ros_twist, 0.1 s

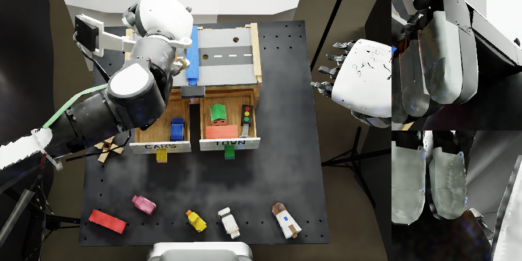R 412 -217 209, -12 31 -94, -51 -84 -21, 28, tips 39 99 68, 41 45 73, 22 74 4, 36 74 -10, 49 73 -28. L 534 106 183, 17 22 -96, 96 -25 12, 25, tips 25 -96 83, 24 -43 85, 23 -73 23, 39 -70 12, 57 -68 2. Camera 129 -10 839, 35 4 -94, 0 -100 -5

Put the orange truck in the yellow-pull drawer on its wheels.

right_twist: {linear: {x: 0.000, y: 0.000, z: 0.000}, angular: {x: 0.00, y: 0.00, z: 0.00}}
right_gripper: {position: 0.035}
right_thumb: {thumb_x: 0.000, thumb_y: 0.000, thumb_z: 0.000}
right_index: {index_x: 0.000, index_y: 0.000, index_z: 0.000}
right_middle: {middle_x: 0.000, middle_y: 0.000, middle_z: 0.000}
right_ring: {ring_x: 0.000, ring_y: 0.000, ring_z: 0.000}
right_little: {little_x: 0.000, little_y: 0.000, little_z: 0.000}
left_twist: {linear: {x: -0.059, y: -0.010, z: 0.010}, angular: {x: 0.00, y: -0.34, z: -1.12}}
left_gripper: {position: 0.000}
left_thumb: {thumb_x: 0.000, thumb_y: 0.000, thumb_z: 0.000}
left_index: {index_x: 0.000, index_y: 0.000, index_z: 0.000}
left_middle: {middle_x: 0.000, middle_y: 0.000, middle_z: 0.000}
left_ring: {ring_x: 0.000, ring_y: 0.000, ring_z: 0.000}
left_little: {little_x: 0.000, little_y: 0.000, little_z: 0.000}
